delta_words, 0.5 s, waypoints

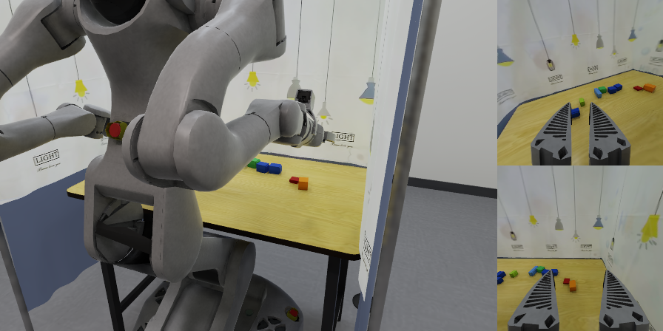R 181 300 965, 32 37 88, 94 1 -35, 119. L -237 374 1178, 57 39 73, 74 14 -65, 45. Camera 529, 0 38 93, 100 0 0

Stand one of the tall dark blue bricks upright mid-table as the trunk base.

L right 80 down 20 away 40 tipaway 15 cw 27 tipleft 19 open 1
